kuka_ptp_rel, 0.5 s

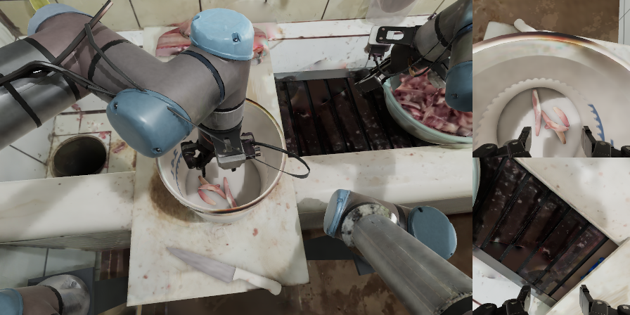R joints 63 -121 127 -110 -78 -58, 383 -418 259, 31 9 -95, -53 84 -9, 59. L joints -136 -95 -96 -90 85 -47, 217 -9 239, -18 7 -98, -4 100 8, 60. Camera 30 12 758, 36 -12 -92, -19 -98 5

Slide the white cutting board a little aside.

R: PTP_REL {A1 13.29, A2 18.60, A3 5.11, A4 -17.48, A5 -5.75, A6 -10.01}
R: GRIP(59.6)
L: PTP_REL {A1 14.35, A2 5.36, A3 2.25, A4 -6.17, A5 1.27, A6 28.73}
L: GRIP(60.3)
